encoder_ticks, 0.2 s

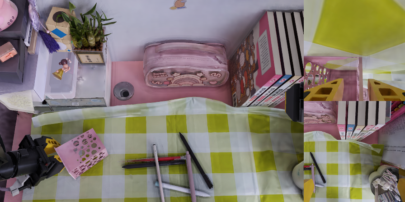R joints -12 78 97 -84 -7 -11, 274 -270 305, 44 3 -90, 1 -100 -3, 94. L joints 31 93 41 -39 43 -92, 254 253 36, 35 -58 -74, 84 54 -3, 26. Camera 61 31 813, 39 -1 -92, -2 -100 0
1907,2931,3152,1088,1973,1928,94,2401,3101,2509,1609,2539,1001,26

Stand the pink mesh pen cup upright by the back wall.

1907,2931,3152,1088,1973,1928,94,2404,3083,2507,1610,2528,998,0
